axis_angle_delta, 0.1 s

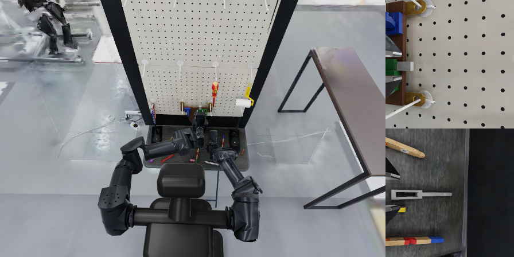R 579 -160 66, 64 1 -77, 2 -100 0, 34. L 611 -70 389, 98 -1 -19, -1 -100 0, 25. Camera -149 -43 1369, 55 1 -83, 3 -100 1

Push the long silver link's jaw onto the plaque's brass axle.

right position: 0.2 0.1 -0.4; rotation: 0.42 -0.24 0.88 0.2; gripper: 3.4
left position: 0.0 0.0 0.0; gripper: 2.4
